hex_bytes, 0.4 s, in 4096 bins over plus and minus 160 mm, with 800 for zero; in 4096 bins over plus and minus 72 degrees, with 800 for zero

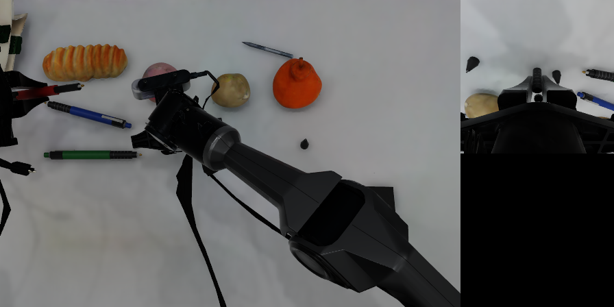R -107 807 422, -8 93 35, -98 0 -21, 13. L -317 696 446, 44 72 53, 12 54 -83, 14. Camera 841, -2 90 44, 100 3 0

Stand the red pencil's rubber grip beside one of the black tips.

8087FD816800800800BBA800800800800800800FFF
